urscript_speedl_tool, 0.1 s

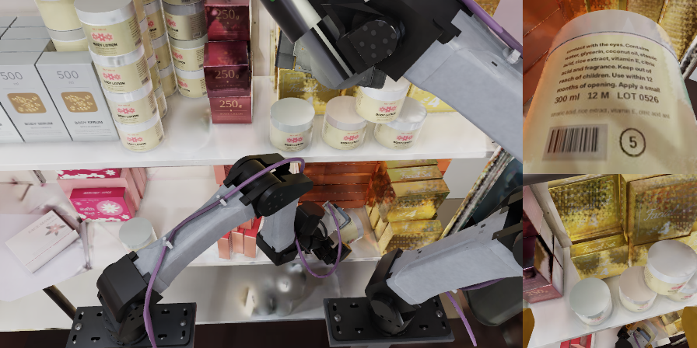R 101 285 493, 13 45 88, 98 7 -19, 92. L 196 868 562, 71 53 46, 52 5 -85, 90. Camera 567, 0 75 67, 100 0 0

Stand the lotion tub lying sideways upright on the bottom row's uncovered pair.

speedl(in_tool([0.000, 0.005, 0.001, 0.01, 0.00, 0.03]), a=5) # right
rq_move(0) # right
speedl(in_tool([0.039, 0.002, -0.002, 0.00, 0.09, 0.02]), a=5) # left
rq_move(55) # left
